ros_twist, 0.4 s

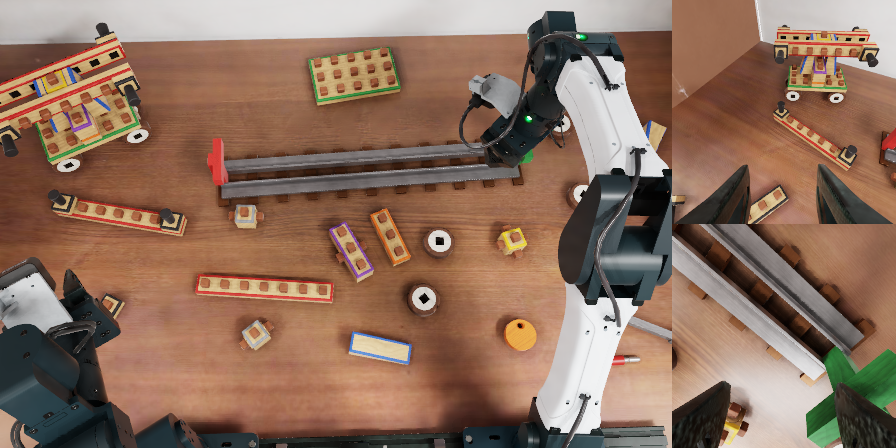R 456 -249 99, 3 13 -99, 68 -73 -7, 67. L 198 363 259, 78 45 -42, 50 -86 0, 43. Camera 31 29 898, 35 0 -94, -3 -100 -1

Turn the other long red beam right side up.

right_twist: {linear: {x: -0.086, y: -0.277, z: -0.017}, angular: {x: -0.05, y: 0.09, z: -0.43}}
right_gripper: {position: 0.068}
left_twist: {linear: {x: 0.000, y: 0.000, z: 0.000}, angular: {x: 0.00, y: 0.00, z: 0.00}}
left_gripper: {position: 0.043}
